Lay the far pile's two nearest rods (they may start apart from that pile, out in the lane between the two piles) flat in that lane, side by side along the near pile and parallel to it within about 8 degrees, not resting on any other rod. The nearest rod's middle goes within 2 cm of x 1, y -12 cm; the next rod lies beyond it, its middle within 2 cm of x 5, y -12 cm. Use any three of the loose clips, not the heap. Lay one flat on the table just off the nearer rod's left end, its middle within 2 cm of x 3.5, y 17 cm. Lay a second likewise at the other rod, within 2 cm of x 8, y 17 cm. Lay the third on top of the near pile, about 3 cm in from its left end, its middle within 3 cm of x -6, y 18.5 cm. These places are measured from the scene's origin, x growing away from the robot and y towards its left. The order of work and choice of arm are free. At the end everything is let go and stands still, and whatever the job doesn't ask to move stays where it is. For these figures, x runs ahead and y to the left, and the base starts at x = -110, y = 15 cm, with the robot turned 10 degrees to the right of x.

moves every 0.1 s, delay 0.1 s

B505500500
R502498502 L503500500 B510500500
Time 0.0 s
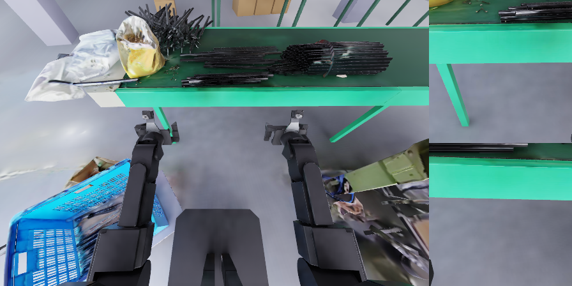C559 R569608337502538592600497499100e578605217 L451608337499535594600501501099e441605217

R502498502 L503500500 B515500500
R502498501 L503500500 B519500500
R502498501 L503500500 B520500500
R502498502 L502500500 B520500500
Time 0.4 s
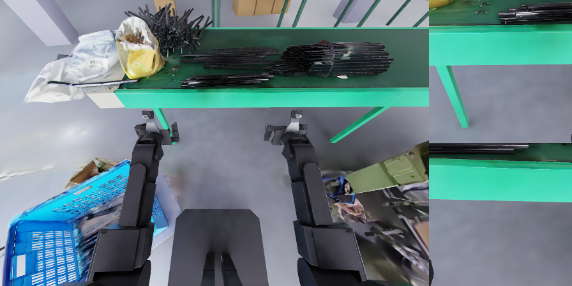C560 R565606335502538592600497499100e575602215 L447605335498535594600501501099e437603214

R502498502 B520500500
R502498501 B520500500
R502498501 B520500500
R502498502 B521500500
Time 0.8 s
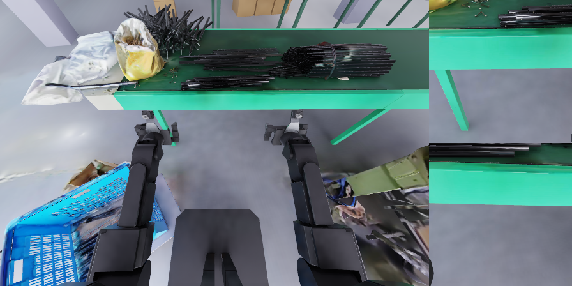C560 R566612338501538592600497500100e576609218 L448611338498535594600501502099e438609217

R502498502 B521500500
R502498501 B521500500
R502498501 B520500500
R502498502 B520500500
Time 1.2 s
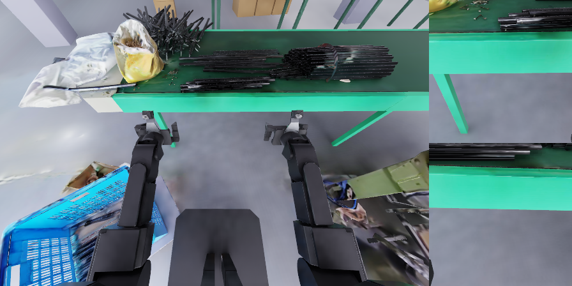C560 R567612337503538592600497499100e575609217 L449611338499535594600501500099e438609218

R502498502 B520500500
R502498501 B520500500
R502498501 B520500500
R502498502 B520500500
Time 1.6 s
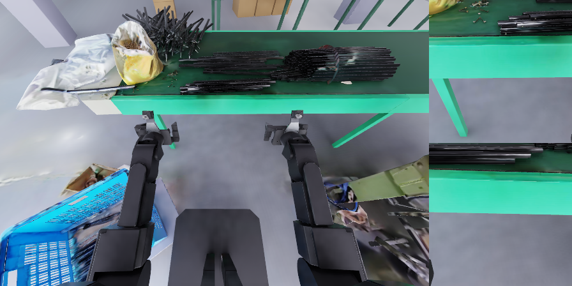C560 R568610337502538592600497499100e577607217 L450609337499535594600501501099e439607217

R502498502 B520500500
R502498501 B520500500
R502498501 B521500500
R502498502 B521500500
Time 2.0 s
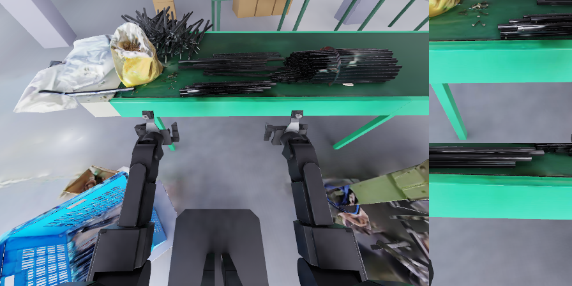C560 R563615340502538592600497499100e572611220 L445614340499535594600501501099e434611219

R502498502 B521500500
R502498501 B521500500
R502498501 B520500500
R502498502 B520500500
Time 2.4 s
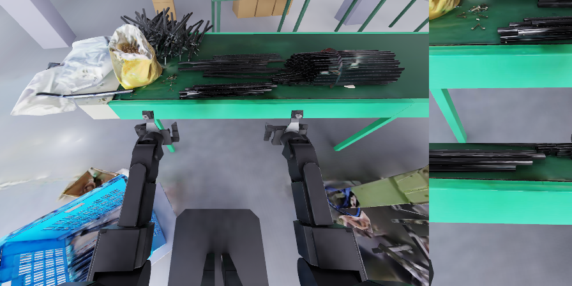C560 R566613337502538592600497499100e576609217 L448612337498535594600501501099e438609217

R502498502 B520500500
R502498501 B520500500
R502498501 B520500500
R502498502 B520500500
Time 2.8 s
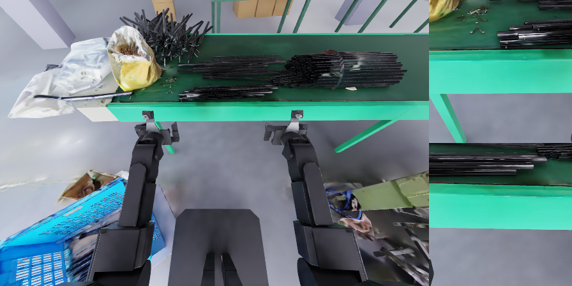C559 R565610339502538592600497499100e574607219 L447609339499535594600501501099e436607219

R502498502 B520500500
R502498501 B520500500
R502498501 B520500500
R502498502 B521500500
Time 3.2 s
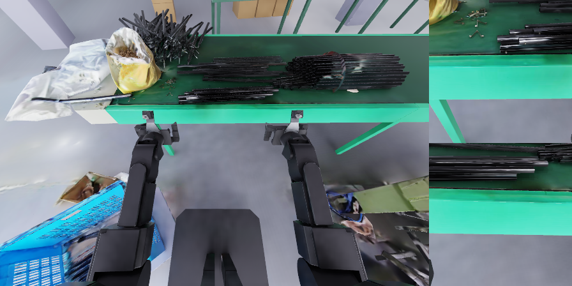C560 R569611334501538592600497500100e579607214 L451610334498535594600501502099e441607213

R502498502 B521500500
R502498502 B521500500
R502498501 B520500500
R502498501 B520499500
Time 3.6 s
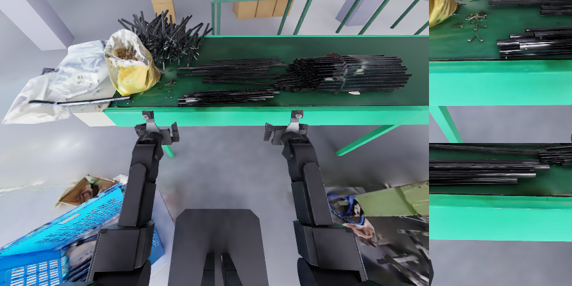C560 R565609341501538592600497500100e575606221 L447609340498535594600501502099e437606220

R502499501 B520499500
R502498501 B520499501
R502499501 B520499500
R502499501 B520499500
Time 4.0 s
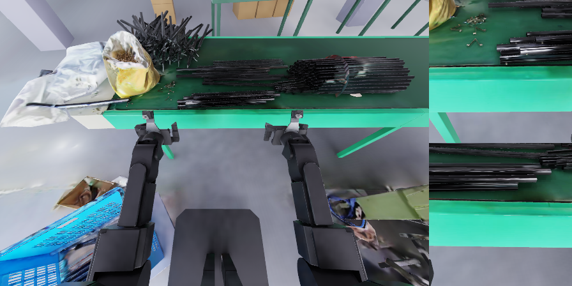C560 R565612340501538592600497500100e576608220 L448611339498535594600501502099e438609219

R502499501 B520499500
R502499501 B520499500
R502498501 B521499500
B521499500
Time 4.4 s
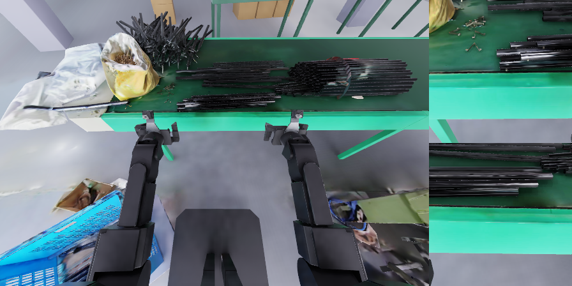C560 R563612339502538592600497499100e572608219 L445611339499535594600501501099e434609219

B521499500
B520499500
B520499500
B520499500
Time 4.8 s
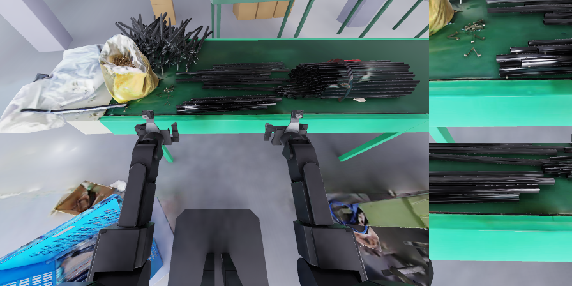C559 R565608340501538592600497500100e575605220 L447607339498535594600501501099e437605219

B520499500
B520499500
B520499500
B520499500
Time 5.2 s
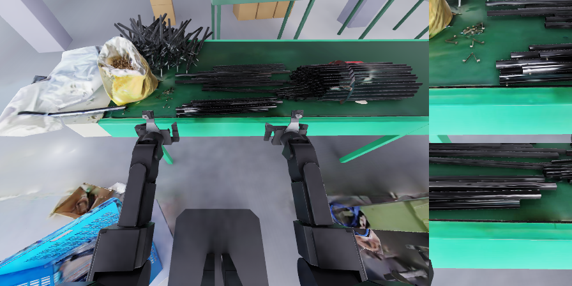C559 R566611341501538592600497500100e576607220 L448610340498535594600501502099e439607219

B521499500
B521499500
B521499500
B521499500
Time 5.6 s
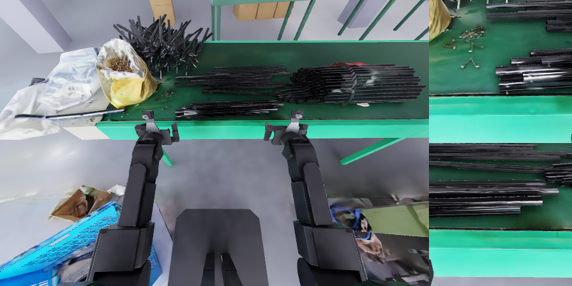C560 R566610337502538592600497499100e575606217 L448609337499535594600501501099e437606217

B520499500
B520499500
B520499500
B520499500
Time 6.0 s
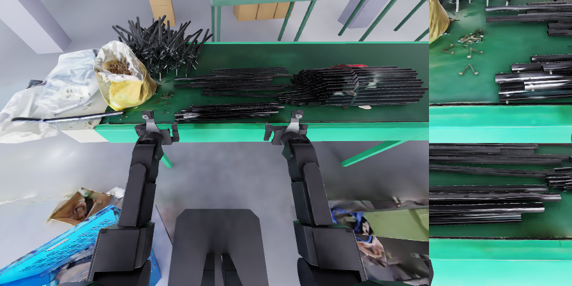C560 R568612337502538592600497500100e578608217 L450611337498535594600501501099e440608216

B520499500
B520499500
B520499500
B520499500
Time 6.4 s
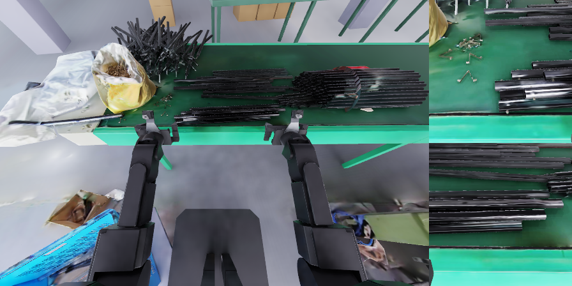C560 R560615337502538592600497499100e568611217 L442614338499535594600501501099e431611217

B521499500
B521499500
B521499500
B520499500
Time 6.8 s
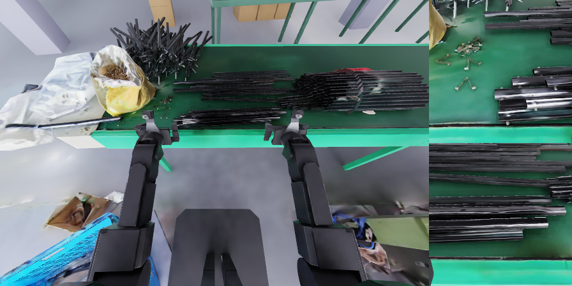C561 R565613336502538592600497499100e574609216 L447612337499535594600501501099e436610216

B520499500
B520499500
B520499500
B520499500
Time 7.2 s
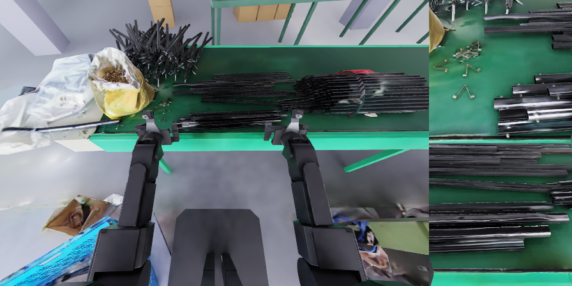C560 R566613337502538592600497499100e575610217 L449612338499535594600501501099e437610217

B520499500
B520499500
B520499500
B521499500
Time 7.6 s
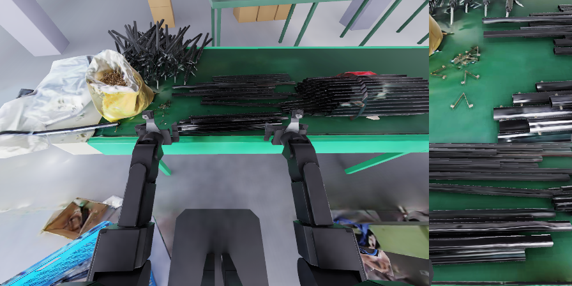C560 R565611340502538592600497499100e574608219 L447610340499535594600501501099e436608219

B521499500
B521499500
B521499500
B520499500
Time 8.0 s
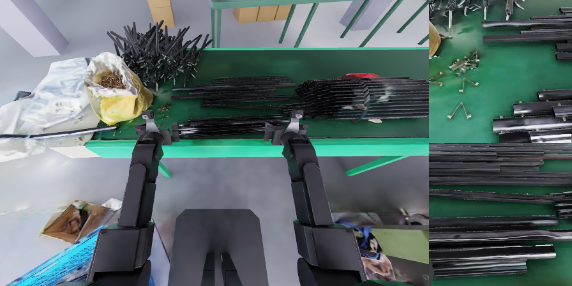C560 R565613338503538592600497499100e574609218 L447612339499535594600501500099e436610218

B520499500
B520499500
B520499500
B520499500
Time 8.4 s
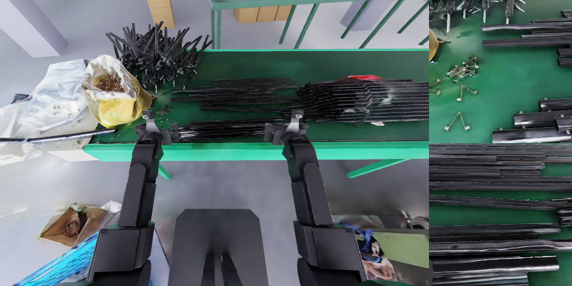C561 R569612341502538592600497499100e578609220 L451611341499535594600501501099e440609220

B520499500
B520499500
B520499500
B521499500
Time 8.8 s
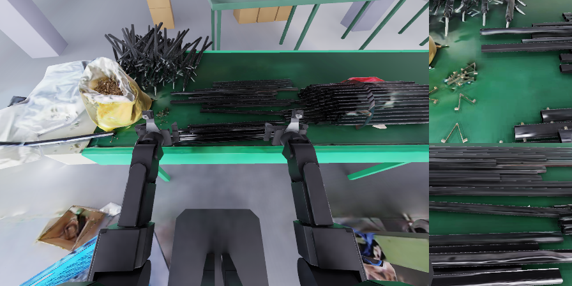C560 R566616337502538592600497499100e576612217 L449615338499535594600501501099e438612217

B521499500
B521499500
B520499500
B520499500
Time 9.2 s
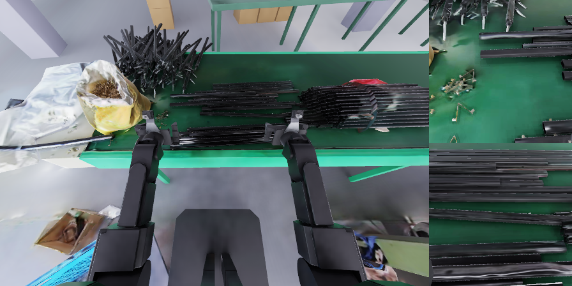C560 R568607341501538592600497500100e578603221 L450606340498535594600501502099e440603220

B520499500
B520499500
B520499500
B520499500
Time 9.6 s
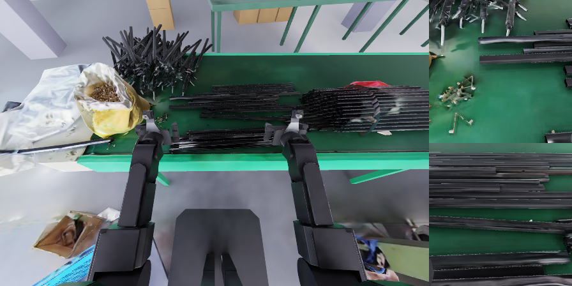C559 R562605336502538592600497499100e572602216 L444605336498535594600501501099e434602215

B520499500
B520499500
B521499500
B521499500
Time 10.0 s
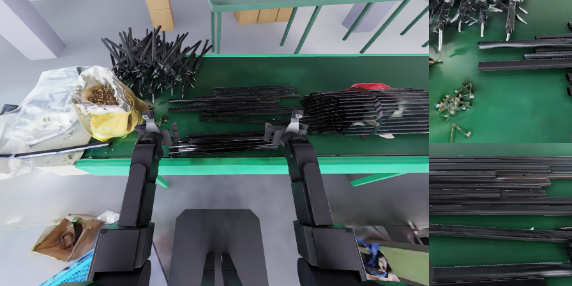C560 R565610336502538592600497500100e575606216 L448609335498535594600501501099e437606215

B521499500
B520499500
B520499500
B520499500
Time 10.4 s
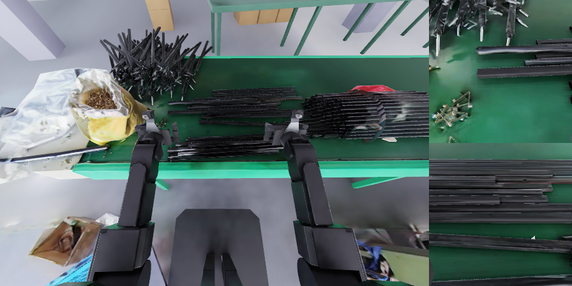C560 R562610340501538592600497500100e573606220 L444609339498535594600501502099e435606218

B520499500
B520499500
B520499500
B520499500
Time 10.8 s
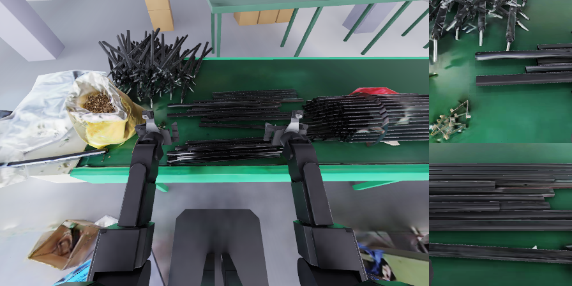C560 R564612339502538592600497500100e574609219 L447611338498535594600501501099e436609218

B521499500
B521499500
B521499500
B520499500
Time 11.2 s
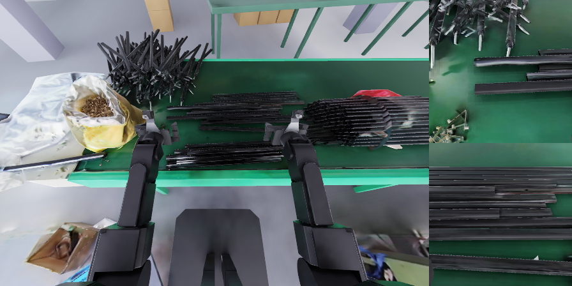C560 R566612340501538592600497500100e576608220 L448611339498535594600501502099e439608218

B520499500
B520499500
B520499500
B520499500
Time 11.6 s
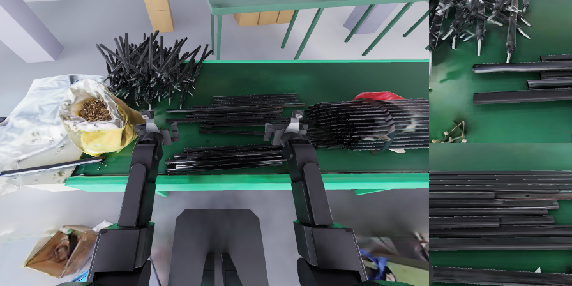C560 R566610335503538592600497499100e575606215 L448609336499535594600501500099e437606215

B515499500
B510498500
B506498501
hold
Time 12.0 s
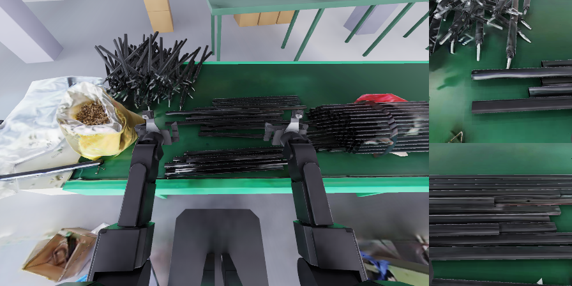C560 R567609343501538592600497500100e577605223 L449608342498535594600501502099e440605222

hold
hold
hold
L492503488497499500460
L483505475494498499460
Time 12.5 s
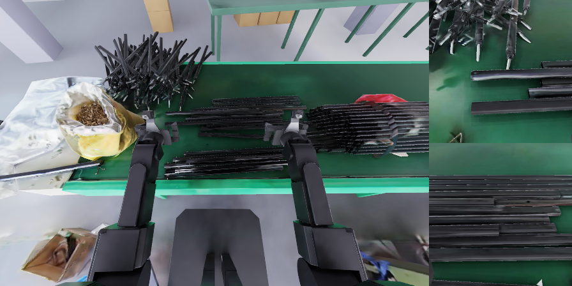C560 R567613340502538592600497500100e577609220 L449613339498536593600501501092e439609218

L485502479496498500467
L482500479496498501487
L481500476495498500500
L476500469495498501500
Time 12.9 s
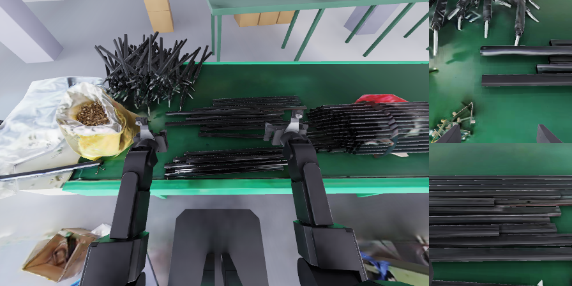C560 R567613340502538592600497500100e577609220 L444616331497544590600498504052e437608211

L475504467493498501500
L475502470493498500500
L475500471494498500500
L473501472494497501500
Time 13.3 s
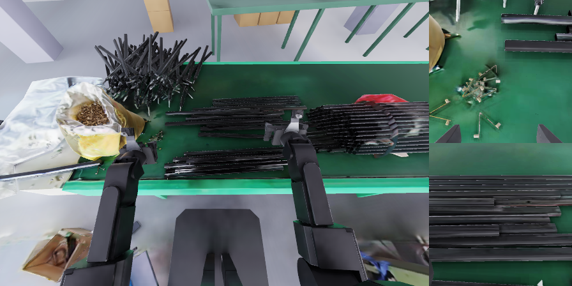C560 R567613340502538592600497500100e577609220 L435619318495553584600497507052e432605201

L471502473493497501500
L470502476493498501500
L467501479493498501500
L466502481493498501500
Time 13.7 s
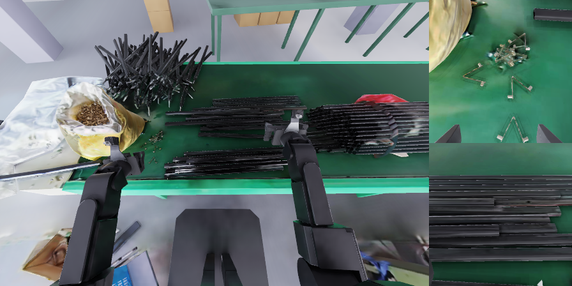C560 R567613340502538592600497500100e577609220 L425622308493563578599497511052e426600193

L465502483494498501500
L463505484492497501500
L460508486491497501500
L459510488492497501500
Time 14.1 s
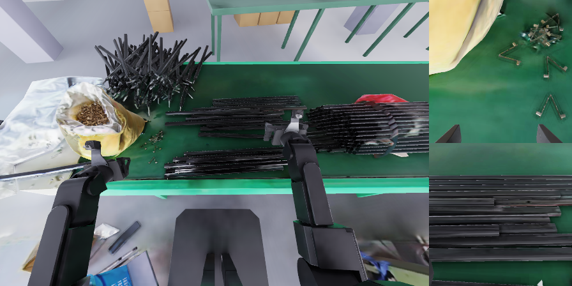C560 R567613340502538592600497500100e577609220 L413622302492569572599497514052e419595190

L457511486491497501500
L459512486490497500500
L458510487491497501500
L459510488491497500500
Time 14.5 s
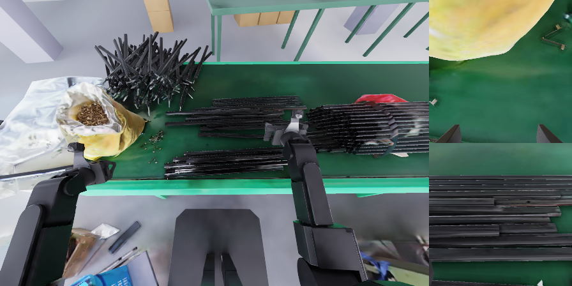C560 R567613340502538592600497500100e577609220 L398625298491577564599498516052e410590190

L458511486490496500500
L459510487491496501500
L464514492493497501500
L471519496494498500500
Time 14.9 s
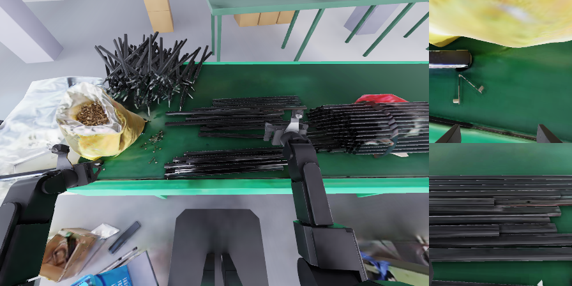C560 R567613340502538592600497500100e577609220 L385628295489583555598499520052e403586191

L481515498495498499500
L488513505
L494513509
L494515507
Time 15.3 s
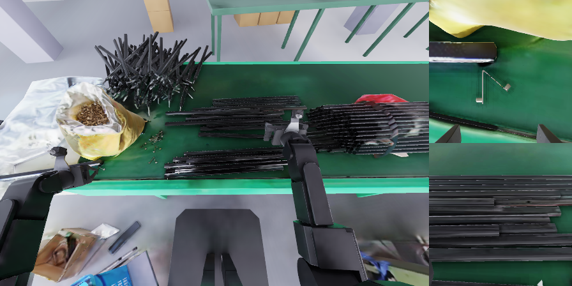C560 R567613340502538592600497500100e577609220 L379634295490585551598499521052e400584194

L494510503
L494508503
L495507504
L495507505
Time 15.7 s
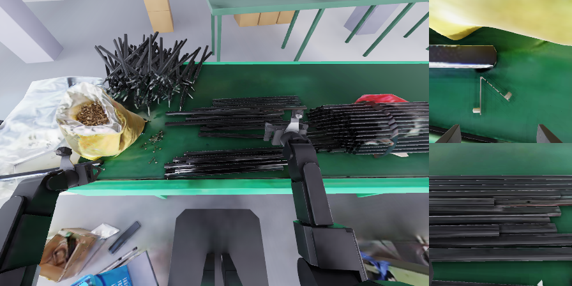C560 R567613340502538592600497500100e577609220 L378637297490586551598498522052e400586196

L495507504
L495508504
L495508504
L496506503
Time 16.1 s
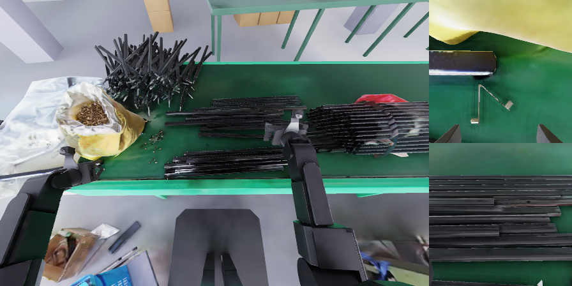C560 R567613340502538592600497500100e577609220 L378640298490586551598498522052e400586198

L496503501
L496501500
L496501500
L496501500
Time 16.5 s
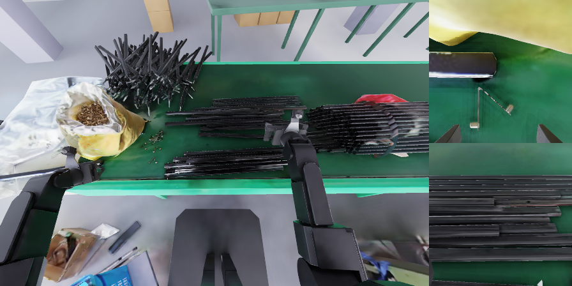C560 R567613340502538592600497500100e577609220 L377641299490586551598498522052e400587199

L497500501
L498499501
L498499501
L498500501
L498499501
L498499501
L498499501
L498499501
L498499501
L498499500
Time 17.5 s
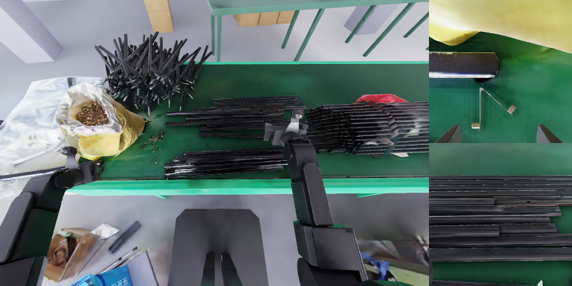C560 R567613340502538592600497500100e577609220 L377641299490586550598499522052e400587200

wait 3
L498503501
L498505503
L499505503
L500505504
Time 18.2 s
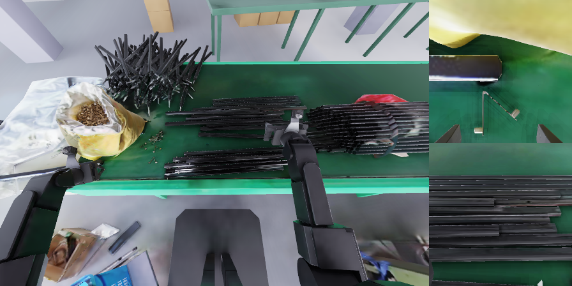C560 R567613340502538592600497500100e577609220 L376642300489586550598499522052e400587201

L499506504
L500505503500501500500
L500505502
L499506501
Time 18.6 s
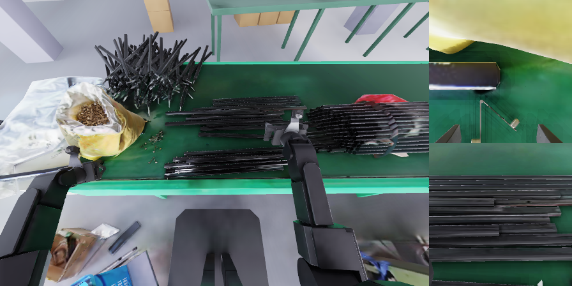C560 R567613340502538592600497500100e577609220 L376644301489586550598500521052e400587202

L500505501
L500505500
L500505501
L501506500
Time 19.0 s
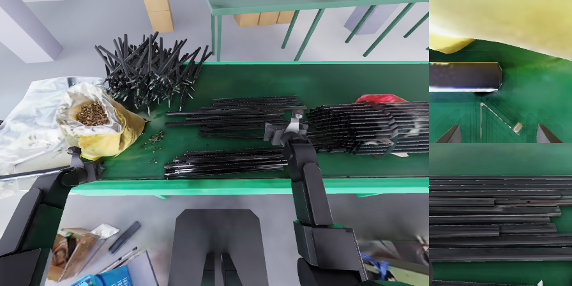C560 R567613340502538592600497500100e577609220 L376646301489586550598500521052e400587203

L501506500
L502507499
L502507500
L502507500
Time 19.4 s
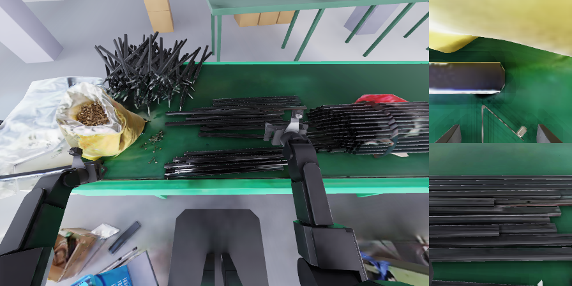C560 R567613340502538592600497500100e577609220 L375648301489586551598500521052e400588204

L500500500
L500500500500500500500
hold
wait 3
L501500499500500500460
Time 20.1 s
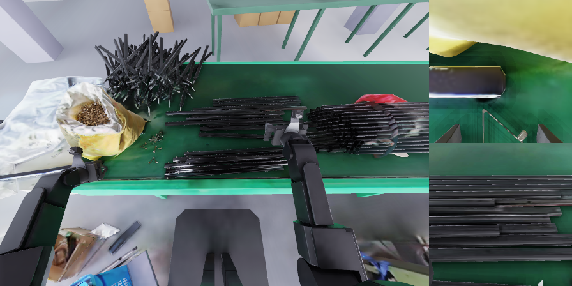C560 R567613340502538592600497500100e577609220 L375647302489585551598500520052e400588204

L501499499500500500460
L501499499500500500462
L501499500500500500473
L502499500500500500473
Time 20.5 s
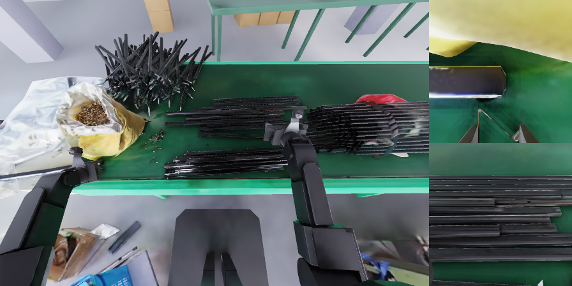C560 R567613340502538592600497500100e577609220 L375648302489585551598501520028e400588204

L502499500500500500473
L507487490
L512475481
L526476487
L538483501503501499490
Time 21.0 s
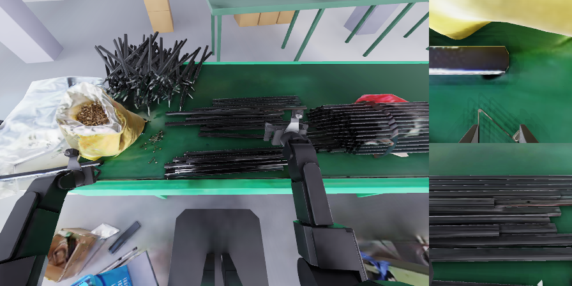C560 R567613340502538592600497500100e577609220 L376643297487586549598503522028e400587200

L546491508503502498490
L547493508503502498490
L544493508503502499490
L546493509503502499490
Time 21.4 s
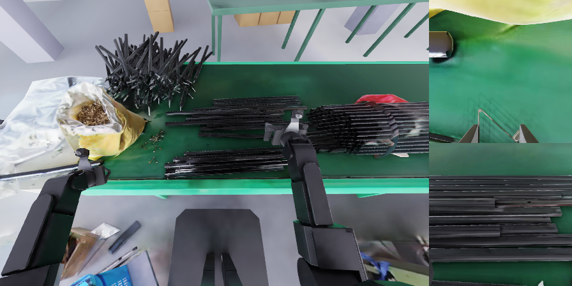C560 R567613340502538592600497500100e577609220 L389642297487586549598503522028e406590197

L532493508502502499490
L532492510503502498490
L534492511
L545493512503501498490
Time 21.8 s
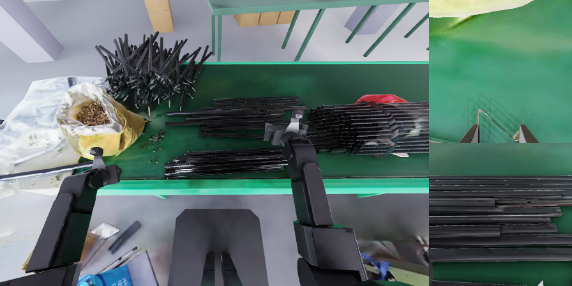C560 R567613340502538592600497500100e577609220 L400642299487586549598503521028e412594197

L535494510503501498490
L530493512
L531492516
L542492522503501498490
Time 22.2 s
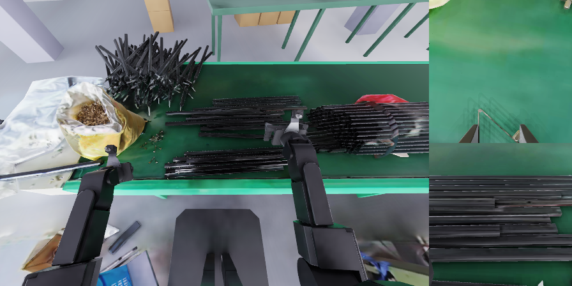C560 R567613340502538592600497500100e577609220 L411642302486586549598504521028e419599199

L532493515503501497490
L526493517502501498490
L526493521
L534493530502501498490
